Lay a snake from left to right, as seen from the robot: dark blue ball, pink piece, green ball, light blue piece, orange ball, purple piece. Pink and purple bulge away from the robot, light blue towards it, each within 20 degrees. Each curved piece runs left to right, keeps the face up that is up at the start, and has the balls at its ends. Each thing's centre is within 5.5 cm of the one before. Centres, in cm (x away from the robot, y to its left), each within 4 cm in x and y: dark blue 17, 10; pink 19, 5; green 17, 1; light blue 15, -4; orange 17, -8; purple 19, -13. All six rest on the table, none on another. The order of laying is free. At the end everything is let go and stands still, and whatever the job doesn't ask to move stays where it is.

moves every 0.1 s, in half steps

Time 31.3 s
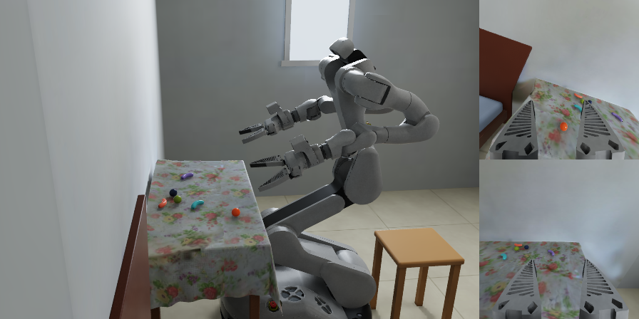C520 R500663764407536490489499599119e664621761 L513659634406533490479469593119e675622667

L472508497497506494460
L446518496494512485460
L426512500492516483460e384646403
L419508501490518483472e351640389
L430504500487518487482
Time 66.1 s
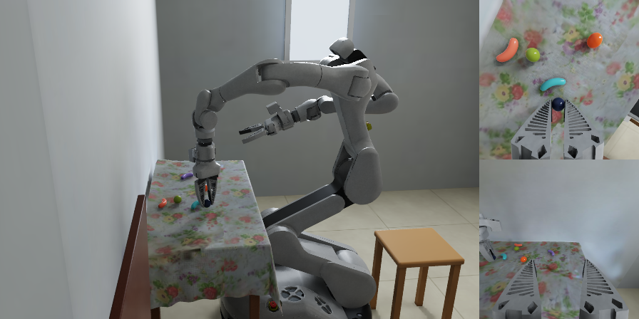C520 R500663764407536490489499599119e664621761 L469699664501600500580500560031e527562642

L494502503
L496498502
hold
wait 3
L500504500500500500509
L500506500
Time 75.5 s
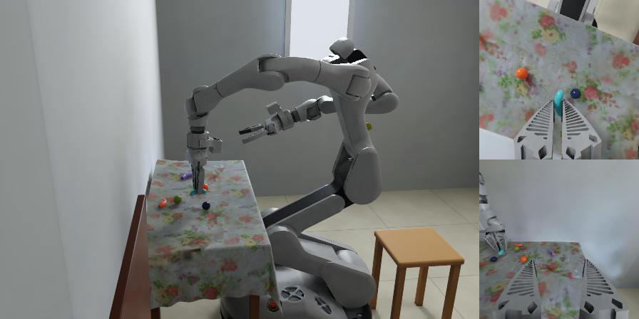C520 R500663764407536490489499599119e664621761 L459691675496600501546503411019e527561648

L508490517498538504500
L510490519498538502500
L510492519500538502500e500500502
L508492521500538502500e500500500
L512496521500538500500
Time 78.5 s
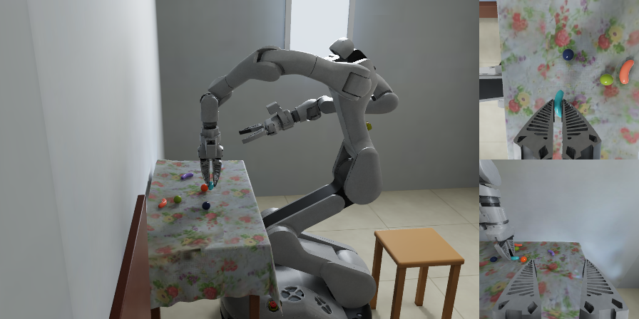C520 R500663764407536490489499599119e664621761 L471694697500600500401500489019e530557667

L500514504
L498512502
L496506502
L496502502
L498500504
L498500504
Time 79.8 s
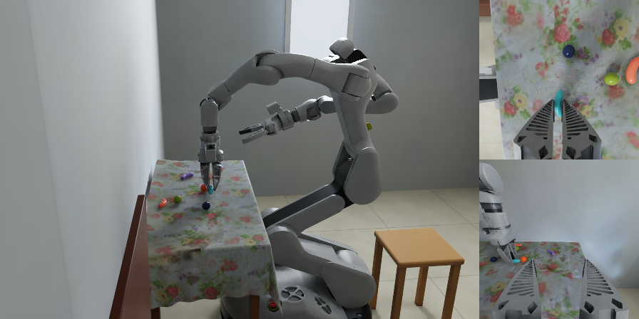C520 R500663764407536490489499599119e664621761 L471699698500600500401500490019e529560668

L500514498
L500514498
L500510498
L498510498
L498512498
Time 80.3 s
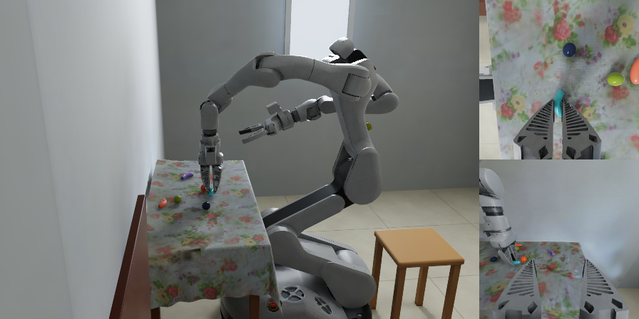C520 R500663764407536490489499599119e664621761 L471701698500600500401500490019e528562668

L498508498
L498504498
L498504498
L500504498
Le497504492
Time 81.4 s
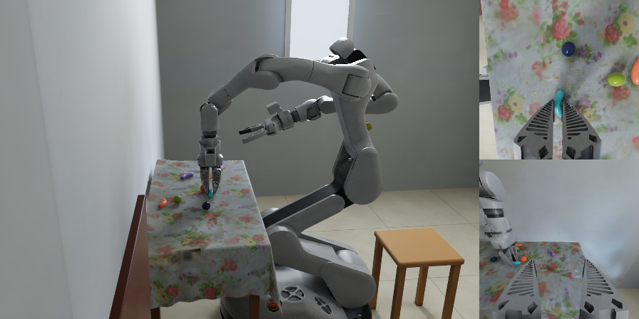C520 R500663764407536490489499599119e664621761 L471703697500600500400500490019e528564667

L502500500500500500529
L500498502500500500517
hold
hold
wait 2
L498492500
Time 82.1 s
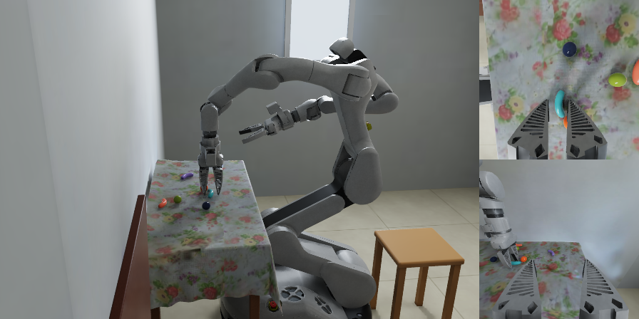C520 R500663764407536490489499599119e664621761 L471703697500600500401500490047e528563667

L498482500
L498466500
L500454500
L487448491500502504500
L474450483499504508500
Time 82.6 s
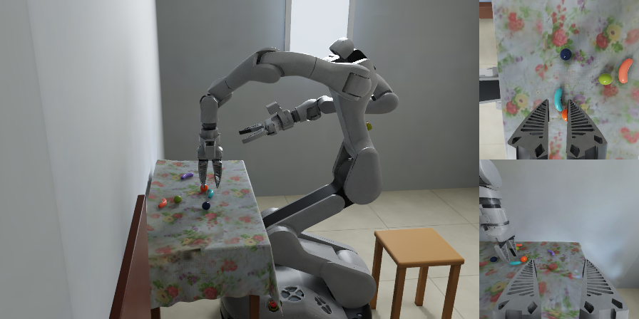C520 R500663764407536490489499599119e664621761 L470694696499600499400499491047e529557666

L455460473499506510500
L439472465499508510500
L444482464499506510500
L443488466499506510500
L438490461499508510500
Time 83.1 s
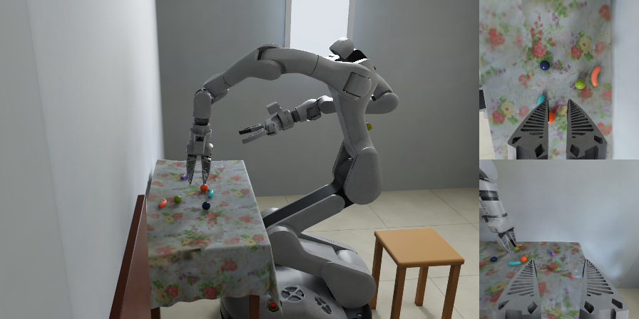C520 R500663764407536490489499599119e664621761 L456687689490599499401490497047e529555663

L444494464499506508500
L446500464499506508500
L440504461499506510500
L446506464499506508500
L451508467497506506500
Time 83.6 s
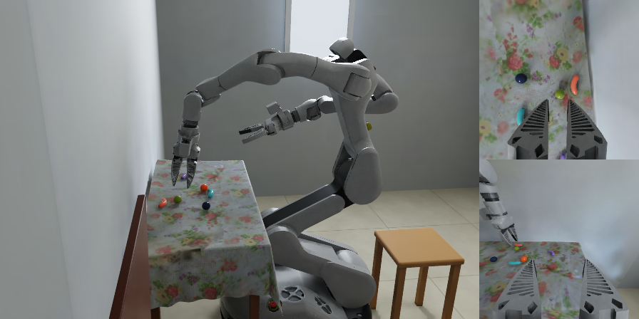C520 R500663764407536490489499599119e664621761 L441687680482598498402482503047e528559661

L455510471497506506500
L462510476499506506500
L472510481500504504500
L478508482498502504500
L483510486
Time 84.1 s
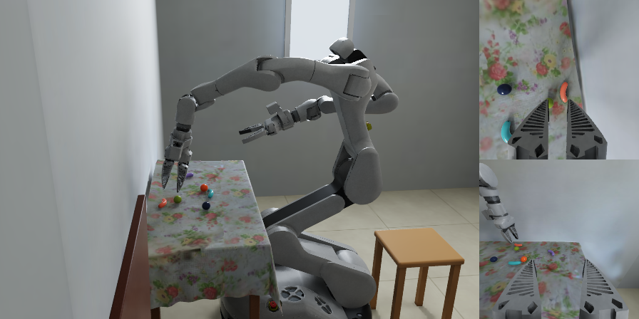C520 R500663764407536490489499599119e664621761 L433688675478597498403478506047e526564661

L485512490500504502500
L487512491500504502500
L491510491
L489508491498502504500
L491508491
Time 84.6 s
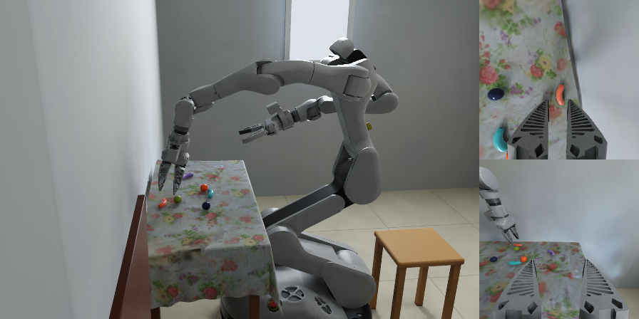C520 R500663764407536490489499599119e664621761 L430690673475597498403476508047e526568662

L491510491
L493508493
L498506496
L500504498
L500504496
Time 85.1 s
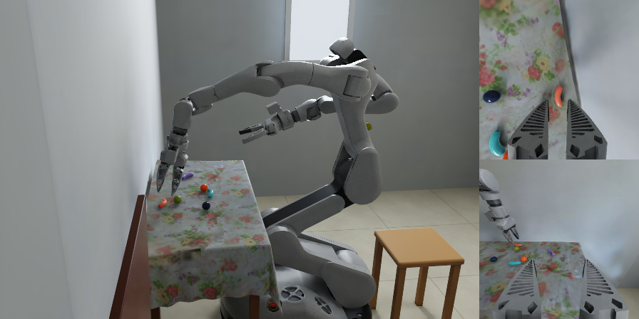C520 R500663764407536490489499599119e664621761 L428690673475597498403475508047e526569662

L502504496
L502502496
hold
hold
hold
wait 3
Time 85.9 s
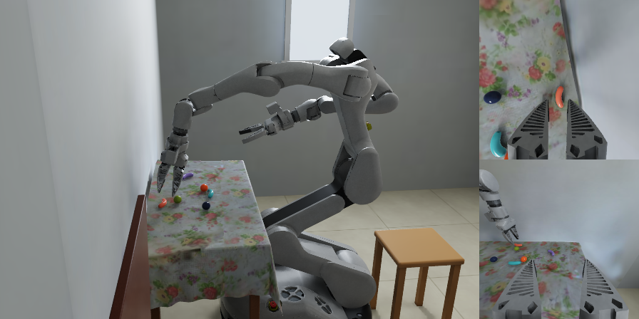C520 R500663764407536490489499599119e664621761 L429691672475597497403476508047e525570662

L494516499500500502488
L492528499500498502488
L496528500500498500495
L498524502
L498524502
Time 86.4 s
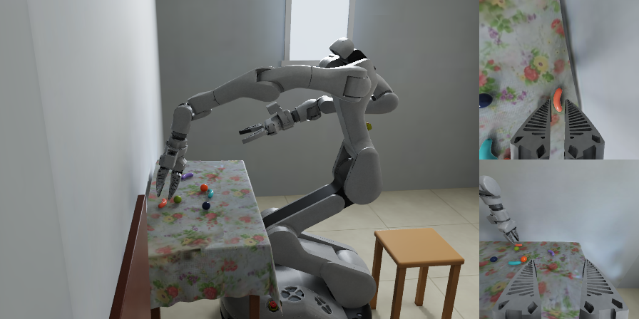C520 R500663764407536490489499599119e664621761 L426695672474596497404474508035e525575664

L500524502
L502520502
L502516502
L500516502
L500516502
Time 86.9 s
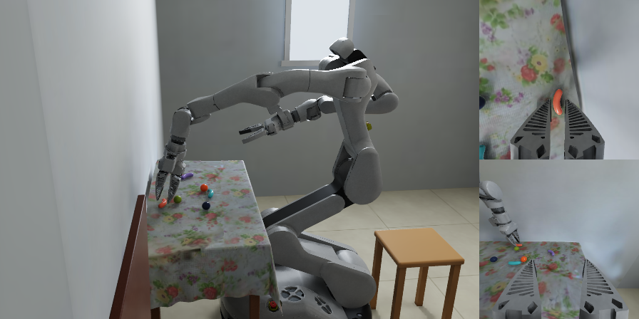C520 R500663764407536490489499599119e664621761 L425699671474596497404474508035e525580665

L504512502
L504510502
L502510502
L502508500
L504504502
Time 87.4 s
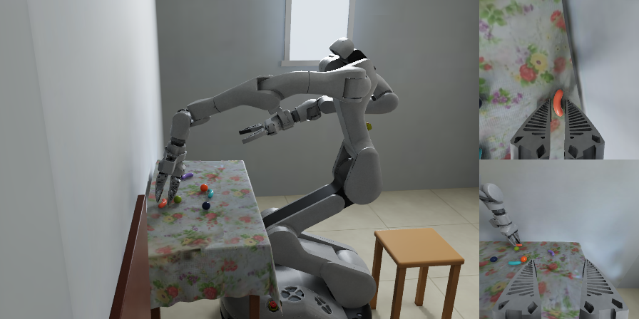C520 R500663764407536490489499599119e664621761 L425700672474596497404474508035e525582666

L504502500
hold
hold
hold
hold
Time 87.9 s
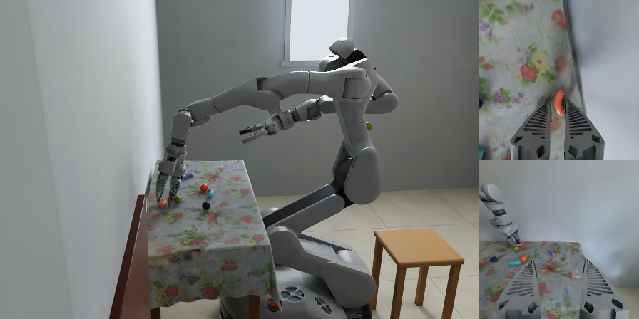C520 R500663764407536490489499599119e664621761 L426701672474597497404475508035e525582666

L500500500500500500478
L500500500500500500478
L500500500500500500490
L500500500500500500495
L500500500500500500495
L500500500500500500495
L500492500500500500505
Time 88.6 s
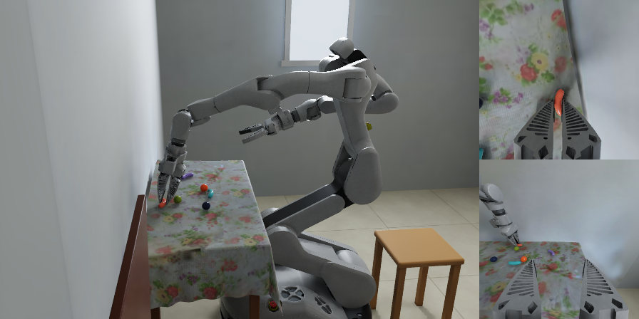C520 R500663764407536490489499599119e664621761 L426701672474597497404475508018e525582666

L500484500
L498466500
L498454502
L498464502506490501500
L500478502508478501500
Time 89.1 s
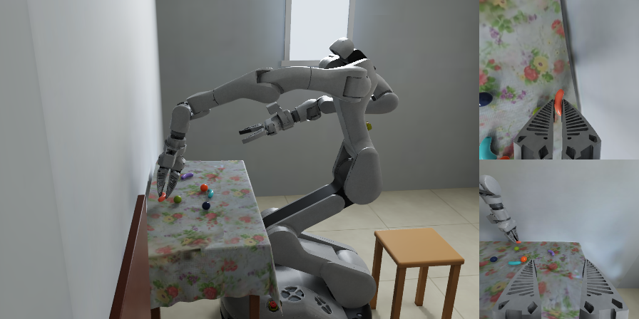C520 R500663764407536490489499599119e664621761 L426694671474597497403475506018e525576664

L502484502510468503500
L506484505512464503500
L508484501512462501500
L508484501512462501500
L510488501514462502500
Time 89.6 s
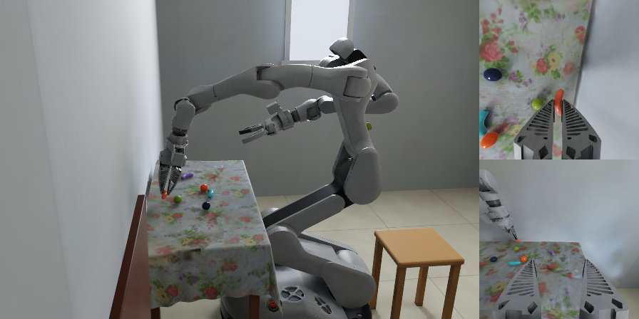C520 R500663764407536490489499599119e664621761 L427690672473596499408474470018e525571662

L512488501512462501500
L514490500512460501500
L516492502512462501500
L516494498512462499500
L516494498512462499500
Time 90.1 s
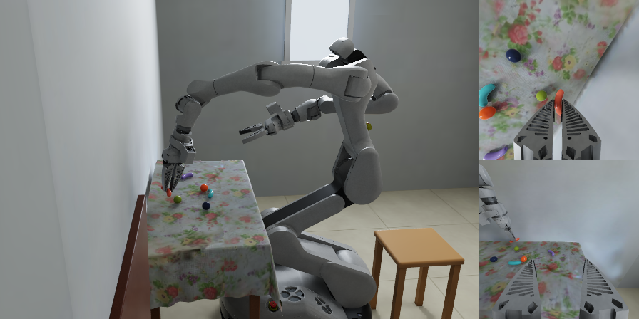C520 R500663764407536490489499599119e664621761 L430688673472596500422477441018e525567659

L518498498512460499500
L520500498512462497500
L520502498512462497500
L518500498512462497500
L521502496513462495500
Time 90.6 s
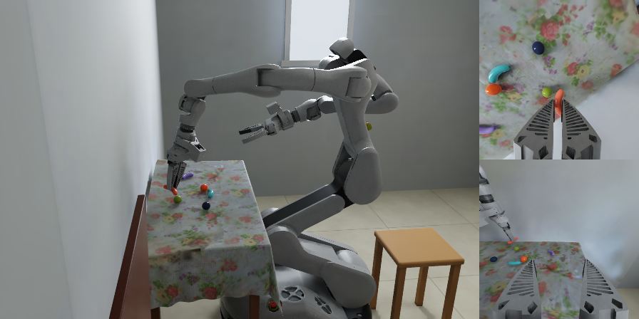C520 R500663764407536490489499599119e664621761 L434686673473596501450487414018e525567652

L521502496512462497500
L519504496510462497500
L519504496511462495500e501506474
L514504500513460495500e501504474
L510500497510462497500
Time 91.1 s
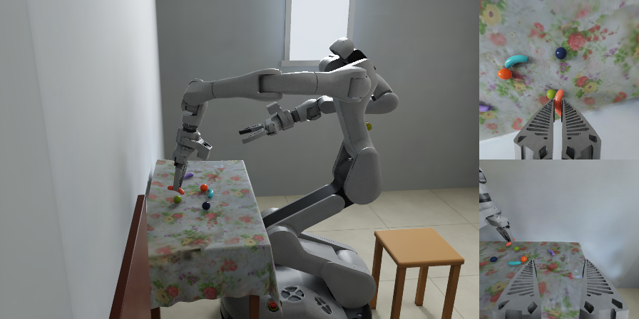C520 R500663764407536490489499599119e664621761 L439687673476597502482498402018e525569644

L512500497510462497500
L516500502512462497500
L514502502511460495500
L514502502511460495500
L514502502511462495500
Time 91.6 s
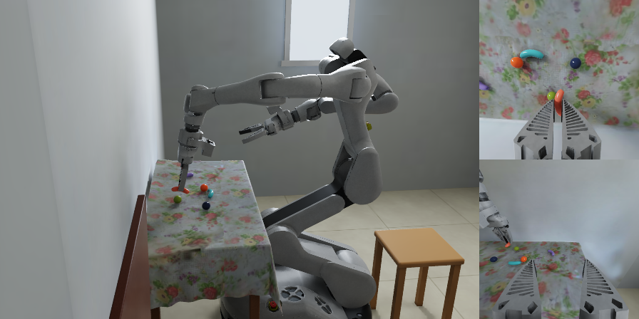C520 R500663764407536490489499599119e664621761 L443687673479598503516506402018e526570635

L516502502511462495500
L516500502509460493500
L516502504509460493500
L514502503509462493500
L516502504509460493500
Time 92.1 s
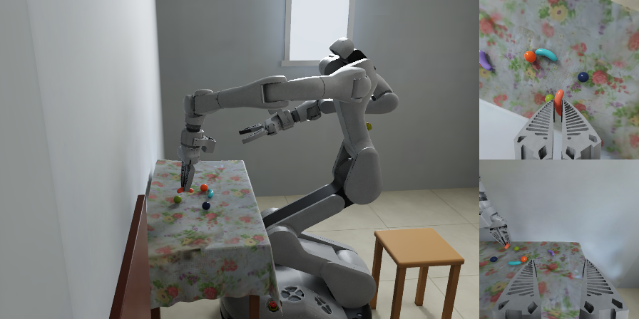C520 R500663764407536490489499599119e664621761 L447687673483599503549511414018e528571629

L516502504507460493500e502490498
L518504504507460491500e500486504
L510496501505462492500
L512498503505462492500
L516502504505462490500
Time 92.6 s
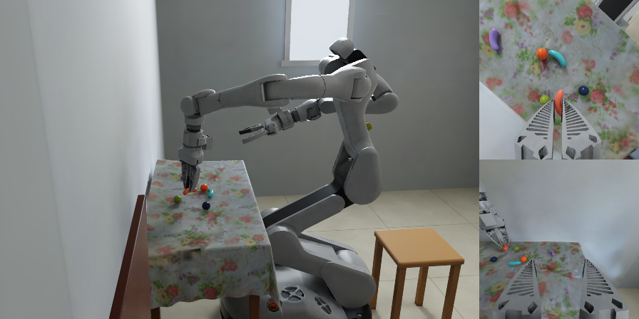C520 R500663764407536490489499599119e664621761 L451688673489599504574511434018e528570629

L517502506505460490500
L518504504503460490500e496486518
L519504506503462490500e495484524
L508496505503462492500
L510500505503460490500
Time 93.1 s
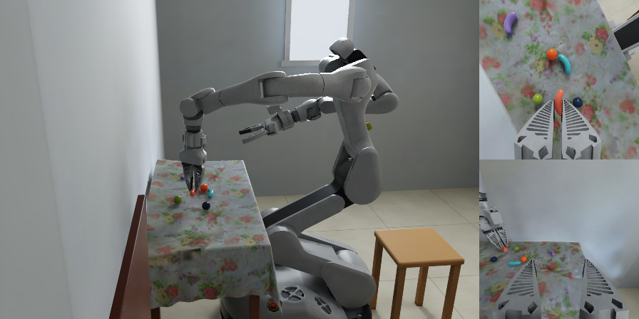C520 R500663764407536490489499599119e664621761 L455689674496600504593505464018e527569632

L514506503501460490500
L515508506499462490500
L515508506499462488500e492498537
L515510506501460488500e492498541
L504506502499466492500
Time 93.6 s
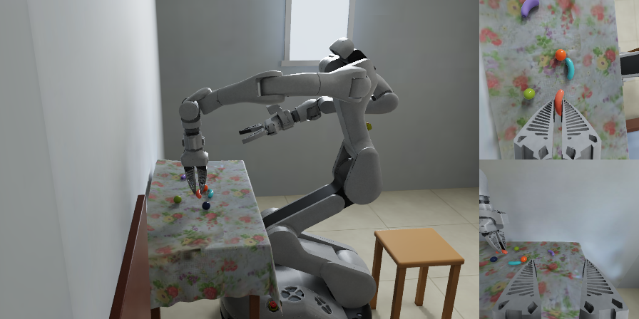C520 R500663764407536490489499599119e664621761 L459691674505600505600495501018e525570639

L500504502499472494500
L504510504498484496500
L505514507
L503514508
L501514506e498498516
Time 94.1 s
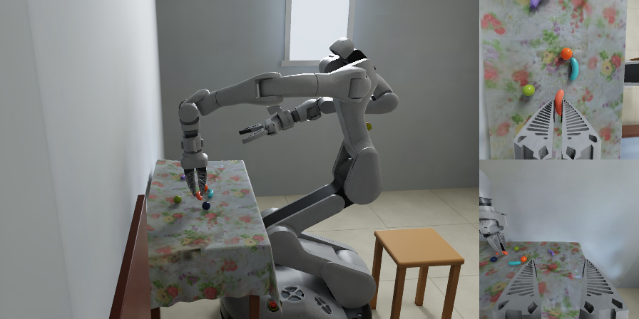C520 R500663764407536490489499599119e664621761 L460694674507600504599492511018e525572643

L501512506e498496518
L495500506
L495496506
hold
hold
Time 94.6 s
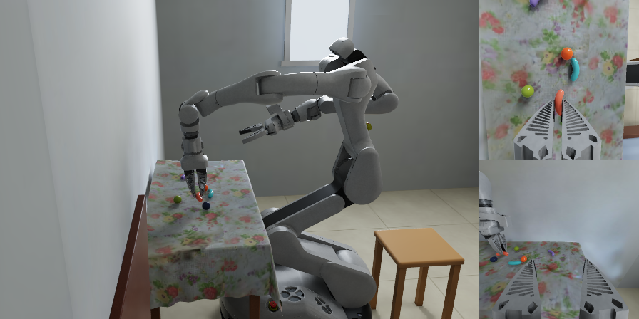C520 R500663764407536490489499599119e664621761 L460695674507600504599493511018e525571645

hold
hold
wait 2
L500512502500502500509
L500520502
L500520500500502500500
